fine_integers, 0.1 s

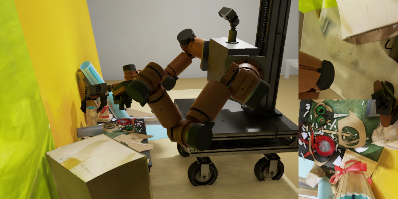R 725 -252 127, 0 7 -100, -87 49 4, 53, tips -92 -70 152, -118 -141 148, -81 -145 151, -38 -90 41, -19 -109 35. L 455 382 366, -37 23 -90, 82 -38 -44, 151, tips -95 46 167, -181 205 114, -158 229 110, -37 91 41, -19 109 33. Camera 561 1713 911, -10 -93 -34, -99 10 0
72534,-25177,12724,-15686,26811,978,5254,-9234,-7032,15183,-11822,-14066,14813,-8095,-14488,15088,-3777,-9038,4095,-1887,-10878,3467,45491,38234,36563,-23041,-14505,2820,15075,-9482,4605,16689,-18095,20471,11430,-15784,22895,10967,-3732,9062,4148,-1905,10938,3337

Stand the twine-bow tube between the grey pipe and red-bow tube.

72631,-25179,12519,-15715,26845,1045,5035,-9252,-6988,15222,-11802,-14058,14852,-8090,-14471,15063,-3770,-9035,4110,-1880,-10897,3531,45480,38236,36557,-23035,-14504,2805,15002,-9490,4573,16703,-18072,20449,11449,-15774,22864,10923,-3712,9056,4200,-1894,10952,3405
